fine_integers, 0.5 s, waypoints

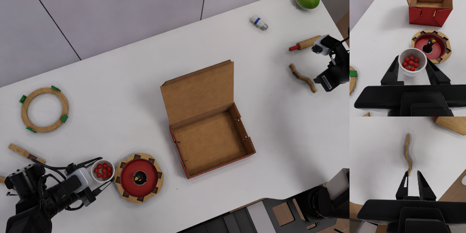R 323 -454 52, 24 7 -97, 26 -97 0, 22. L 294 199 66, 24 -81 -53, -97 -23 -9, 58. Camera 171 51 843, 24 -9 -97, -36 -93 0
32251,-45397,5161,-30550,-4024,-3821,2180,29375,19897,6590,18121,-15042,10934,5773

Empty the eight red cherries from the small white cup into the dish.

32228,-45377,5160,-30542,-4022,-3813,2212,27343,20993,7865,18278,-15293,11206,1685
